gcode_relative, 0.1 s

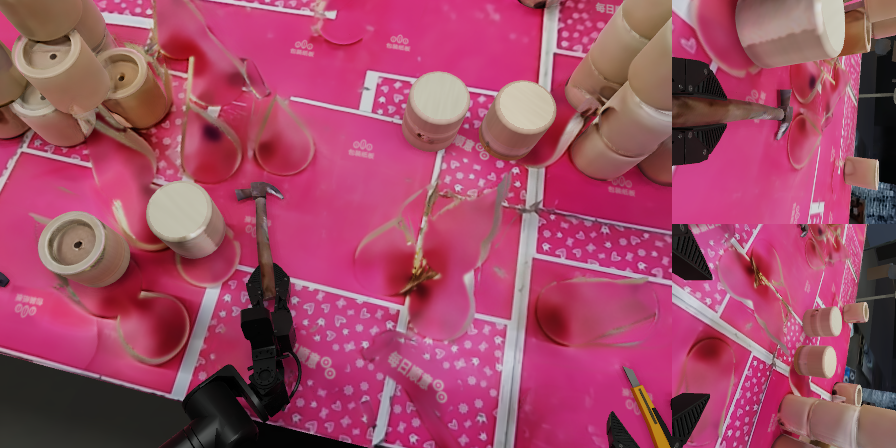R 267 -440 234, 75 33 -58, 39 -92 -2, 108. L 412 171 37, 83 28 -48, 31 -95 -1, 25. Camera 214 5 1021, 31 5 -95, 14 -99 0

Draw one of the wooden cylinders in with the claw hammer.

T2 G91 G1 X-0.4 Y0.1 Z-2.2 A0.0 B0.0 C0.0 S0.0
